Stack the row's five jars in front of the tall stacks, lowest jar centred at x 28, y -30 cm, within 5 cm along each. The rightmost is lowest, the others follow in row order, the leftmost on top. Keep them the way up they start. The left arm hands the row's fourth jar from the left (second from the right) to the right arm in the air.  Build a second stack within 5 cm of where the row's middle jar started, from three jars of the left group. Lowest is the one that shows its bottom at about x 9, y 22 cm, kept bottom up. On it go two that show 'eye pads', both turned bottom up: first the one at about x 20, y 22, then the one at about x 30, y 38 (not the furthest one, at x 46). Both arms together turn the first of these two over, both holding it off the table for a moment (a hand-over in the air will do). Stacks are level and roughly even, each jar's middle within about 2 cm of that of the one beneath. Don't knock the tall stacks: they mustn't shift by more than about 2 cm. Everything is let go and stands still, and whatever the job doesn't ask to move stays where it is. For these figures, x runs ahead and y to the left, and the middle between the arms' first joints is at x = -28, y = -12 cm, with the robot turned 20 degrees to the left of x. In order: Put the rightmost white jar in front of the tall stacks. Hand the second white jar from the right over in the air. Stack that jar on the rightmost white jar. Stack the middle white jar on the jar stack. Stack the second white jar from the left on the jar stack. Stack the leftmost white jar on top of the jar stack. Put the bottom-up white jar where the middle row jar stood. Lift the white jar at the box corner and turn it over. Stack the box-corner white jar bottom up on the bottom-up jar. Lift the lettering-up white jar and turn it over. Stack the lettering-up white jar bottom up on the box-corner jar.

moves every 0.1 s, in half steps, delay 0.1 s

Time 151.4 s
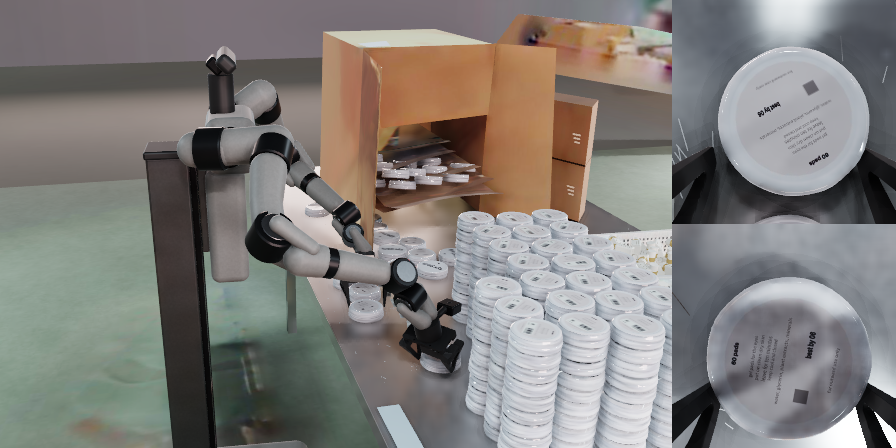C520 R554714611523593529577501437084e466628586 L518715683503578438400501496089e460634768

R499502496 L494502497
L494502497
L494502497
L494502497
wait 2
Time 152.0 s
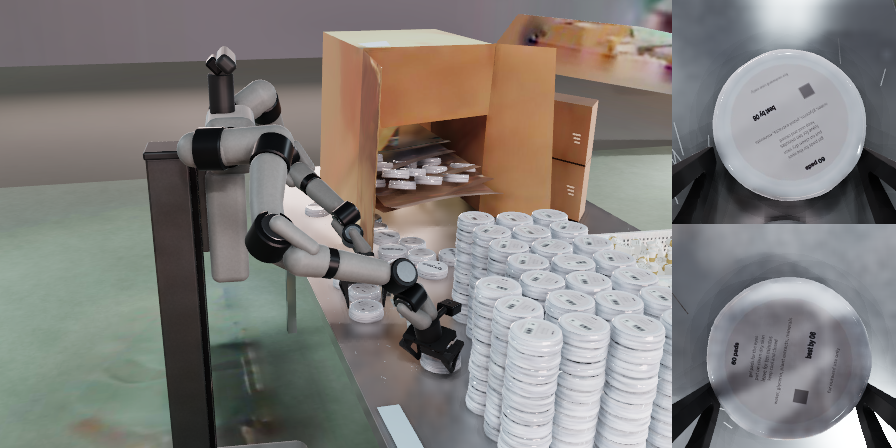C520 R554714611523593529577500437084e466628586 L518715683503578438400500496089e460634768

hold
R500498500500500500514 L500500498500500500460
R498496498500502500507 L500500500500500500460
R491480491500500500506 L500494500498500500460
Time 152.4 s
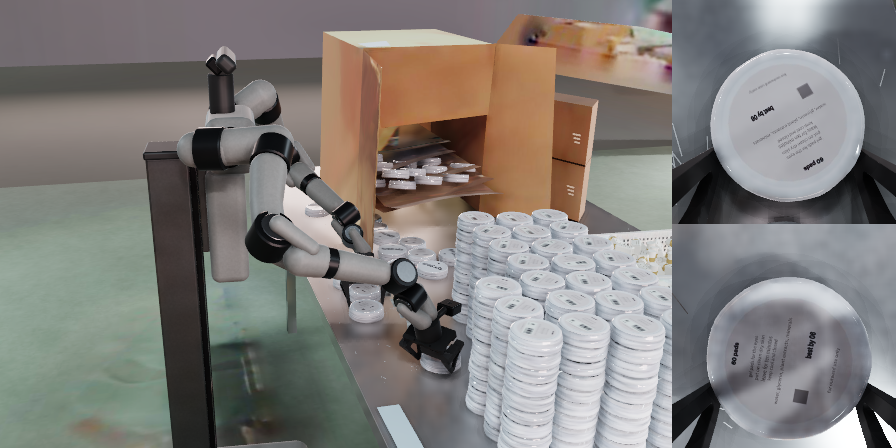C520 R554714611523593529577500437085e465627586 L517715683502579438400500496083e460634768

R482464481 L500488502498500500460
R474444482504498499500 L501478506500500500460
R465438489507494495500 L501466504
R445446533519480493500 L503450506
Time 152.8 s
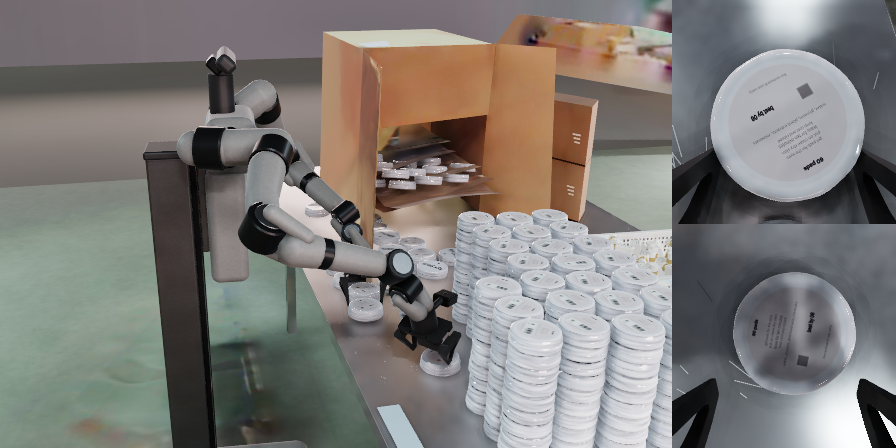C520 R551706609524592533579502438089e463619582 L517714683502578438400500496083e460633769

R428454571529470492500 L505440509
R416458593534464491500 L504436499500502500490
R418456594534462489500 L502438486
R420454596538462489500 L501436462498506500490
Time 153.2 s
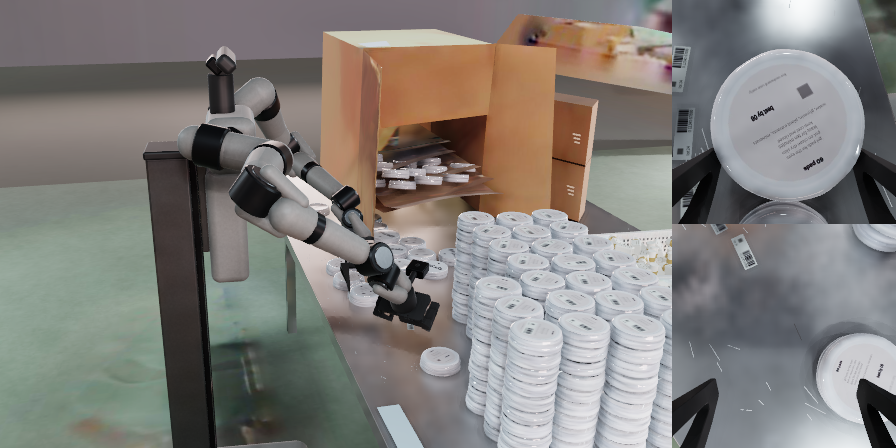C520 R538694625522579557591505459089e461601577 L518703683503579438400501496083e461628772

R425450601540464487500 L501434448498508500490
R427448601538464487500 L502440446498508500490
R428452599536464489500 L500444445498510500490
R443466573527472492500 L497462463500508502490
